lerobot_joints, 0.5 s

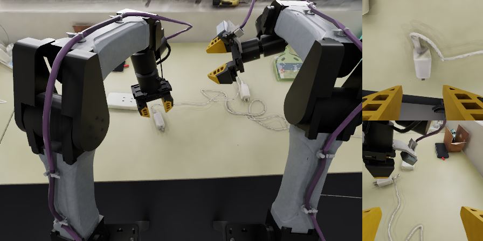R joints -3 136 119 -76 -65 -94, 459 -85 140, 2 91 -42, 100 -3 0, 92. L joints -17 127 105 -85 12 -34, 336 75 65, -33 -11 -94, 33 -94 -1, 44. Camera 56 4 552, 45 0 -89, 0 -100 0
{"right_j1.pos": -3.1, "right_j2.pos": 136.3, "right_j3.pos": 118.6, "right_j4.pos": -76.3, "right_j5.pos": -65.4, "right_j6.pos": -94.1, "right_grip.pos": 99, "left_j1.pos": -16.7, "left_j2.pos": 127.2, "left_j3.pos": 105.0, "left_j4.pos": -84.7, "left_j5.pos": 11.6, "left_j6.pos": -34.2, "left_grip.pos": 48}

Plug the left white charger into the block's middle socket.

{"right_j1.pos": -3.1, "right_j2.pos": 136.3, "right_j3.pos": 118.6, "right_j4.pos": -76.3, "right_j5.pos": -65.4, "right_j6.pos": -94.1, "right_grip.pos": 100, "left_j1.pos": -19.0, "left_j2.pos": 126.7, "left_j3.pos": 96.5, "left_j4.pos": -74.1, "left_j5.pos": 6.3, "left_j6.pos": -38.8, "left_grip.pos": 47}
